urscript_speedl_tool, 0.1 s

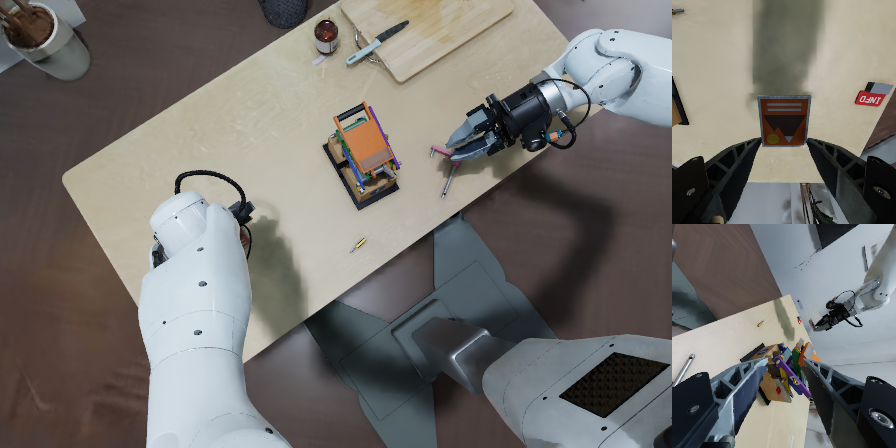R 217 704 260, -81 44 -40, -54 -82 18, 40. L -215 754 121, -14 97 20, -81 0 -59, 55. Camera 903, 0 99 17, 100 0 0

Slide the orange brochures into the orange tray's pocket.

speedl(in_tool([-0.009, -0.041, -0.004, 0.23, -0.11, -0.35]), a=5) # right
rq_move(126) # right
speedl(in_tool([-0.028, -0.089, -0.099, -0.06, -0.15, 0.06]), a=5) # left
rq_move(207) # left
